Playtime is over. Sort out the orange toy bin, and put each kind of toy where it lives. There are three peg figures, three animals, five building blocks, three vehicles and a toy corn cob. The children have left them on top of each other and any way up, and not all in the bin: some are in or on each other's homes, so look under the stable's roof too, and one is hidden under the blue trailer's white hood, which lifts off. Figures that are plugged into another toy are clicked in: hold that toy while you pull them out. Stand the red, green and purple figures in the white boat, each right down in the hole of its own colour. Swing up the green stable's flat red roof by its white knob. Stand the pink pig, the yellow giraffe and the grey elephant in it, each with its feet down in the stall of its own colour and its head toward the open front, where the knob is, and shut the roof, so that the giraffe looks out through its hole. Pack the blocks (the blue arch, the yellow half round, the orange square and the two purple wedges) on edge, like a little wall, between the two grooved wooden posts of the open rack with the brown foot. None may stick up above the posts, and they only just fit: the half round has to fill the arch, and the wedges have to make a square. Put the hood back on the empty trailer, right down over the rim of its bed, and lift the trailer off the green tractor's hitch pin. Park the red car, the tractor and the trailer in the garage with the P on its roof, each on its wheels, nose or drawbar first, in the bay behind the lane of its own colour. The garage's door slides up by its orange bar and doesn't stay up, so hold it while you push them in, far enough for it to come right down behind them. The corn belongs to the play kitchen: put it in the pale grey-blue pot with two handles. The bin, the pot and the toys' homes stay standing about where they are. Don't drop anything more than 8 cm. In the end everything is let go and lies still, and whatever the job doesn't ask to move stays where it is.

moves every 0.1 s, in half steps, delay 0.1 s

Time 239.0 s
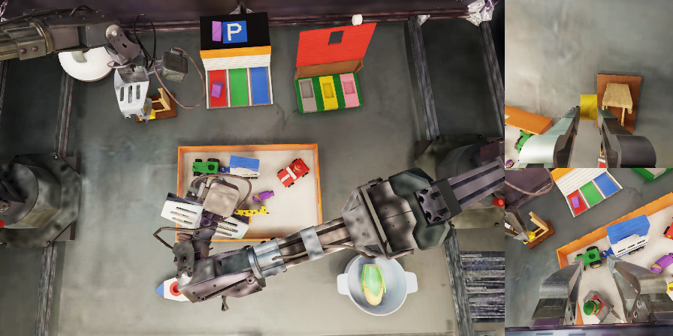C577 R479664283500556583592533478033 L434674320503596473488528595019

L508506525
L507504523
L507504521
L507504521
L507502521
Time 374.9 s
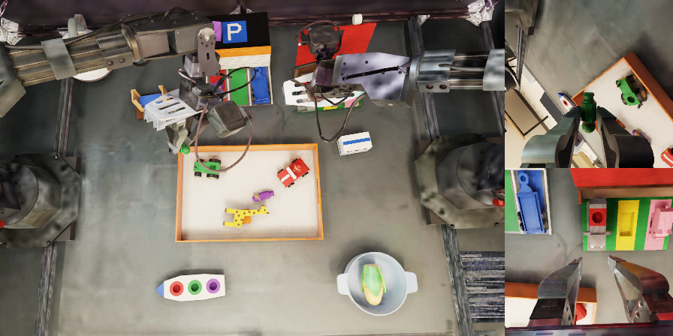C577 R530672327490597524599507514036 L459652294473576441562561550017

R486488466501494508500 L478494473520496526490
R486490469502494507500 L483494476518498522490
R488488467502494507500 L483492473519500521490
R489488466502494507500 L482492475523498523490
R488488470502494507500 L482490478521498519490
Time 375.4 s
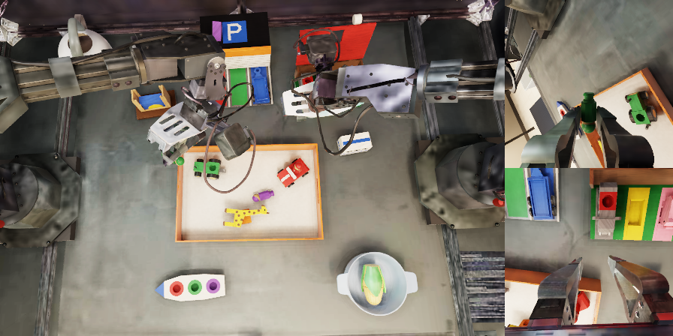C577 R528671321485596524598511518036 L456652290460577450547564561017

R488490470501494508500 L481492479522498520490
R488488467501494508500 L479490478527498521490
R490488471501494508500 L481490482522500517490
R489488468502494507500 L482488481523500516490
R488488467501494508500 L480490484529496518490
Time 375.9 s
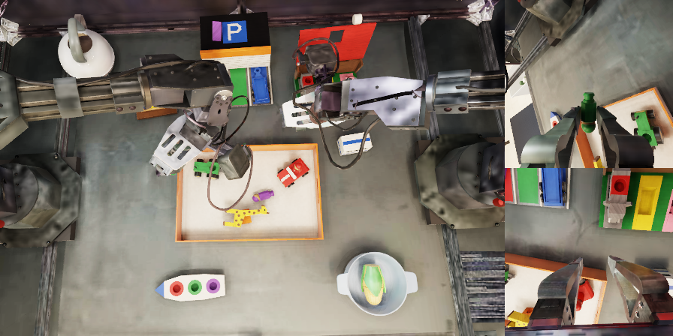C577 R526670316480595524596515522036 L452652285449577461535560572017

R490490471501494506500 L483490486524498514490
R489490468501494506500 L482490483526500513490
R491490467501494508500 L481490485532498515490
R489490468501494508500 L484490488527500511490
R489490468501494508500 L484490488528500510490
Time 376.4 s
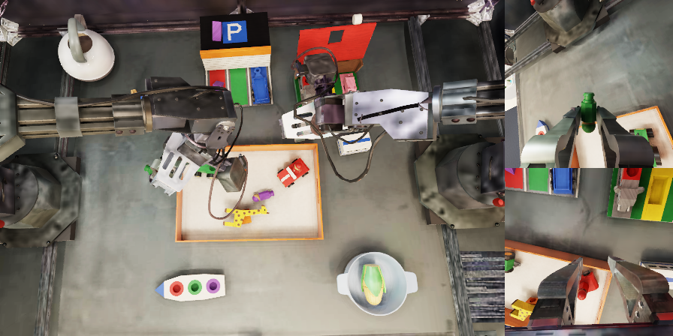C577 R525669311476594523595518526036 L449651282440576474524548584017

R488490467502494507500 L483490489533498511490
R491490470501494506500 L485490490528500510490
R491490467501492506500 L485490490529500508490
R489490466501492508500 L482490491535498507490
R489492468501494508500 L486490492531500506490
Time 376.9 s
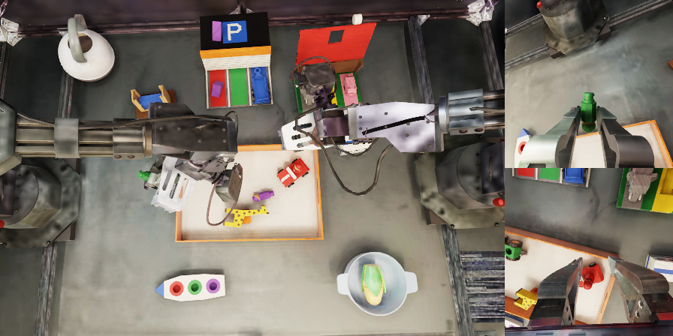C577 R523668306471593523593521529036 L446651279434574489518531593017

R488490467501494508500 L488490493532500505490
R489490466501494506500 L486490492535500505490
R491492470501494506500 L488490493530500504490
R489492468499492507500 L488490493533500501490
R489490466501492508500 L488490496537500499490
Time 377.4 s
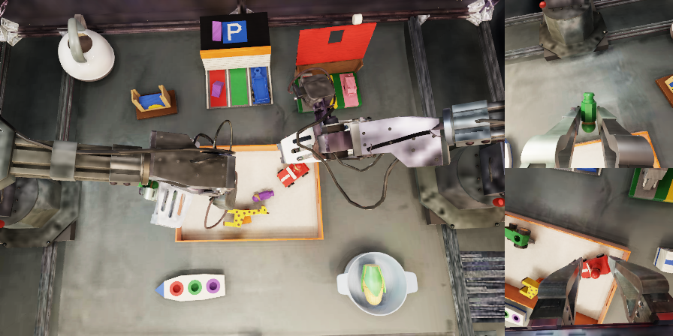C577 R521667300467592522591525533036 L444651277431572504515510598017

R491492470502494507500 L490490497531502499490
R491490467502494507500 L492490497532502498490
R492492465501492508500 L491492495538500497490
R491492470499492507500 L492492497532502498490
R491494467499492507500 L494492495532504495490
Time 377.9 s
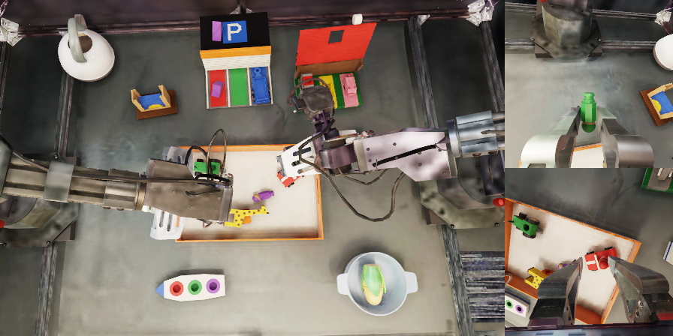C577 R519666295462590521588529537036 L442651275431569520514486598017

R489492466499492507500 L494492498537502491490
R492494468501494506500 L494494498532502492490
R491494467502494507500 L497494498533504491490
R490492464501492508500 L498492499537504489490
R492494468501492506500 L498492499532504489490
